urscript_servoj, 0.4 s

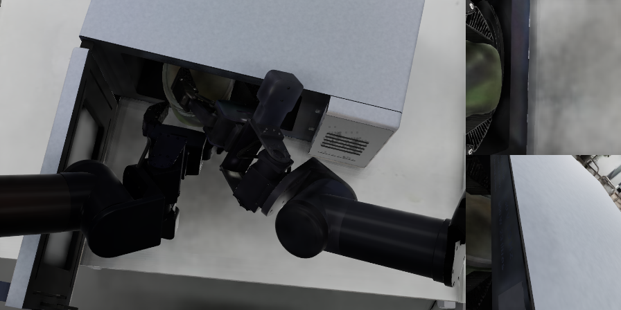R joints -52 -14 99 -79 -101 -30 -34, 534 110 160, 78 40 -48, 10 -84 -54, 93. L joints 116 137 67 -100 -85 11 -50, 484 133 98, 71 -9 -70, 13 99 0, 89. Camera 141 35 1174, 25 2 -97, 9 -100 0
servoj([-0.9080, -0.2516, 1.7306, -1.3703, -1.7665, -0.5191, -0.6013]) # right
rq_move(15) # right
servoj([2.0171, 2.3845, 1.1756, -1.7426, -1.4882, 0.1941, -0.8661]) # left
rq_move(26) # left

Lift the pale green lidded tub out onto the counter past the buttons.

servoj([-0.8888, -0.2919, 1.7592, -1.5014, -1.6951, -0.5656, -0.6842]) # right
rq_move(18) # right
servoj([2.0270, 2.3355, 1.1501, -1.8634, -1.5388, 0.2240, -0.9321]) # left
rq_move(76) # left
